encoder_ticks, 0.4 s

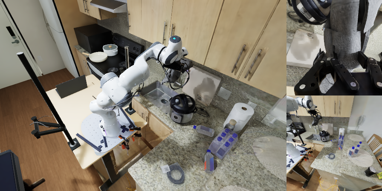R joints -25 41 114 -102 -26 111 -18, 569 -187 728, 44 16 -89, -33 94 1, 48. Camera -324 -783 1353, 50 56 -66, 74 -67 0
1769,2516,3349,886,1748,3312,1842,48

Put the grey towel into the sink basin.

1847,2576,3320,845,1756,3382,1776,9
